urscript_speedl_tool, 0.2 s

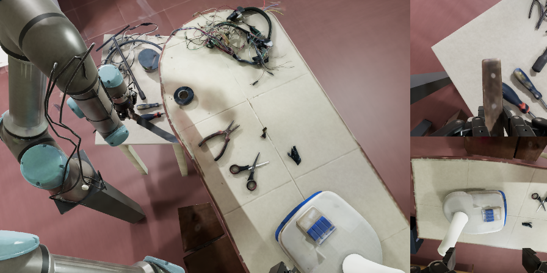R 195 715 -75, 42 87 25, -55 2 84, 87. L -304 1267 522, 1 100 -1, 49 1 87, 26. Camera 1149, 0 95 32, 100 0 0

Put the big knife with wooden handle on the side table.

speedl(in_tool([0.000, 0.000, 0.000, 0.00, 0.00, 0.00]), a=5) # right
rq_move(0) # right
speedl(in_tool([0.037, -0.055, 0.174, -0.01, 0.02, -0.71]), a=5) # left
rq_move(255) # left
